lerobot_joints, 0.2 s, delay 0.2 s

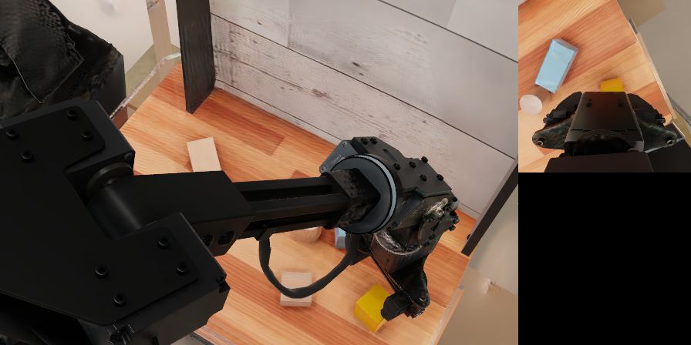R joints -24 17 25 2 50 5, 275 -134 60, -1 1 -100, -52 -86 0, 52. Camera 29 -154 631, 43 25 -86, 50 -86 0
{"j1.pos": -24.0, "j2.pos": 16.8, "j3.pos": 24.8, "j4.pos": 1.8, "j5.pos": 49.7, "j6.pos": 4.9, "grip.pos": 92}

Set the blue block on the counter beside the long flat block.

{"j1.pos": -18.2, "j2.pos": 18.5, "j3.pos": 18.7, "j4.pos": 1.8, "j5.pos": 53.2, "j6.pos": 25.3, "grip.pos": 93}
